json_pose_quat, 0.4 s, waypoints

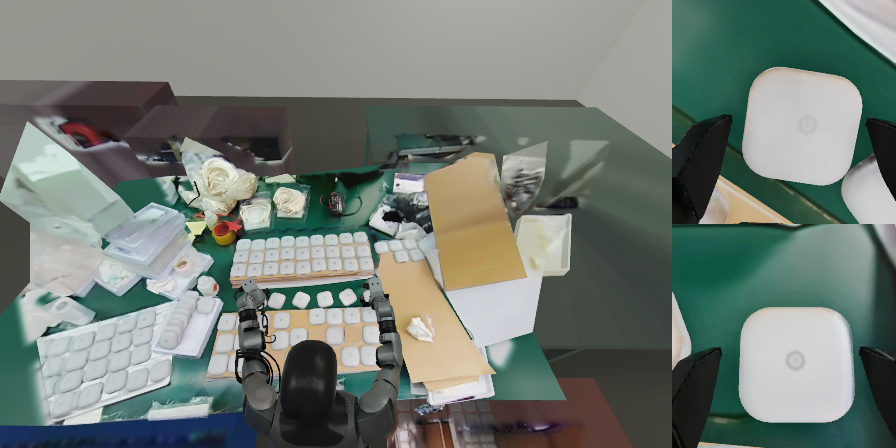R 428 -177 13, 60 13 -79, 18 -98 -2, 77. L 385 300 10, 32 26 -91, 63 -77 0, 78. Camera -48 -43 1029, 65 3 -76, 5 -100 1
{"right": {"position": [0.428, -0.177, 0.013], "rotation": [0.040, -0.943, -0.081, -0.321], "gripper": 0.077}, "left": {"position": [0.385, 0.300, 0.010], "rotation": [0.070, -0.921, -0.329, -0.198], "gripper": 0.078}}

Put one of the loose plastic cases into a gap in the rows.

{"right": {"position": [0.425, -0.181, 0.007], "rotation": [0.032, -0.945, -0.082, -0.314], "gripper": 0.054}, "left": {"position": [0.385, 0.298, 0.007], "rotation": [0.071, -0.922, -0.327, -0.196], "gripper": 0.054}}
